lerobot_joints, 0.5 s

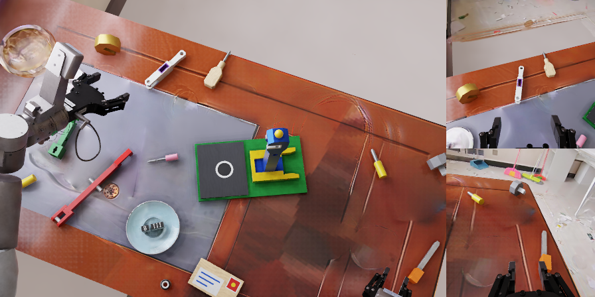R joints -46 17 2 -113 7 2 -19, 326 -345 55, 89 -23 -40, -16 -97 19, 32. L joints 7 19 -20 -117 2 55 -42, 467 328 180, 78 -25 -58, -28 -96 3, 70. Camera 149 -37 1093, 29 11 -95, 35 -94 0
{"right_j1.pos": -45.6, "right_j2.pos": 17.1, "right_j3.pos": 1.7, "right_j4.pos": -112.8, "right_j5.pos": 6.5, "right_j6.pos": 2.4, "right_j7.pos": -19.2, "right_grip.pos": 45, "left_j1.pos": 7.5, "left_j2.pos": 19.0, "left_j3.pos": -19.5, "left_j4.pos": -116.9, "left_j5.pos": 2.4, "left_j6.pos": 55.0, "left_j7.pos": -42.4, "left_grip.pos": 100}

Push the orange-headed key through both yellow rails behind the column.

{"right_j1.pos": -45.3, "right_j2.pos": 12.0, "right_j3.pos": 8.5, "right_j4.pos": -115.5, "right_j5.pos": 20.4, "right_j6.pos": 9.5, "right_j7.pos": -18.1, "right_grip.pos": 45, "left_j1.pos": 7.5, "left_j2.pos": 19.0, "left_j3.pos": -19.5, "left_j4.pos": -116.9, "left_j5.pos": 2.4, "left_j6.pos": 55.0, "left_j7.pos": -42.4, "left_grip.pos": 100}
